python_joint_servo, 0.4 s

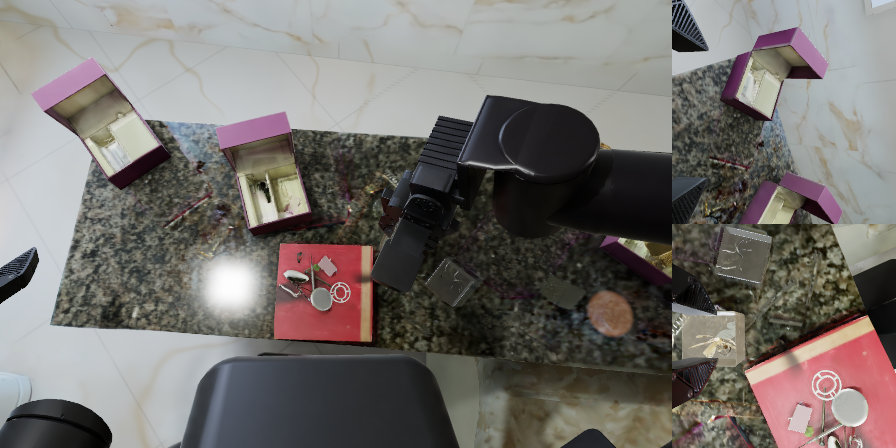R joints 60 -133 -62 -129 -11 8 72, 330 -111 87, -1 0 -100, 38 93 0, 39. L joints 26 25 74 -152 9 73 -86, 271 432 184, 75 -33 -58, -41 -91 -2, 103. Camera 143 -13 742, 29 2 -96, 7 -100 0
right.servo_j([1.051, -2.323, -1.080, -2.260, -0.185, 0.145, 1.264])
right.gripper.move(0.039)
left.servo_j([0.449, 0.439, 1.298, -2.660, 0.150, 1.269, -1.506])
left.gripper.move(0.103)

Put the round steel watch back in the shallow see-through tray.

right.servo_j([1.042, -2.322, -1.086, -2.262, -0.189, 0.147, 1.269])
right.gripper.move(0.047)
